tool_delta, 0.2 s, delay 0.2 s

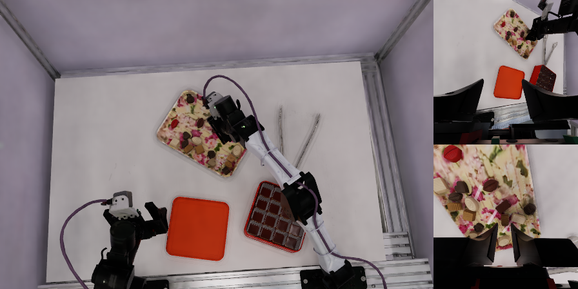R 28 1409 468, -33 86 38, 76 1 65, 33. L -189 1230 171, 14 57 81, 93 -36 9, 96. Camera 1455, 0 96 29, 100 0 0

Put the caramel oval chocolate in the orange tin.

R484502527499495501501 L500500500
